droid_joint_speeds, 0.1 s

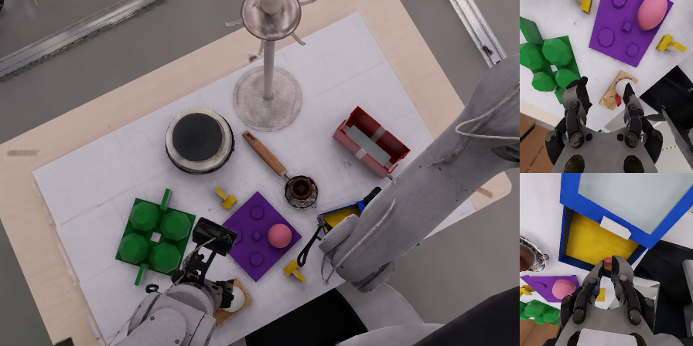R joints -15 -67 -47 -103 136 -4 -55, 180 -141 19, 3 -10 -99, -97 -26 0, 12. L joints 56 -45 -13 -112 50 17 -55, 249 107 92, 18 -23 -95, -78 -63 0, 59. Camera 230 20 1024, 16 -8 -98, -46 -89 0

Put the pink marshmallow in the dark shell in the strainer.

[0.00, 0.00, 0.00, 0.00, 0.00, 0.01, 0.00, 0.97, 0.00, 0.00, 0.00, 0.00, 0.00, 0.00, 0.00, 0.50]
